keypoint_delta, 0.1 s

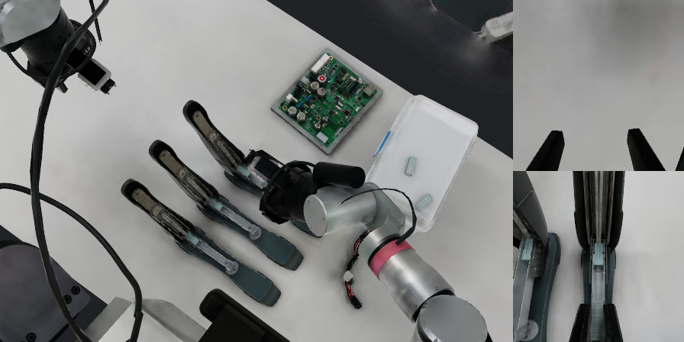R 32 1029 248, -47 82 33, 58 0 82, 10. L -335 880 433, 0 100 0, -57 0 -82, 59. Camera 1090, 0 96 27, 100 0 0

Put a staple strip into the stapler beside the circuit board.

R498500499493500488511500512 L500500500497500497503500504
